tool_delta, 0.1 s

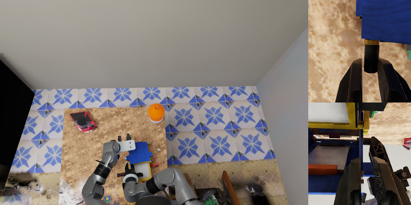R -100 1045 183, -15 61 78, -98 2 -21, 11. L -137 1087 274, 22 94 26, 19 22 -96, 13. Camera 1146, 1 90 44, 100 -2 0

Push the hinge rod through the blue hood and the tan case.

R498498487501500502499 L500500500500500500487
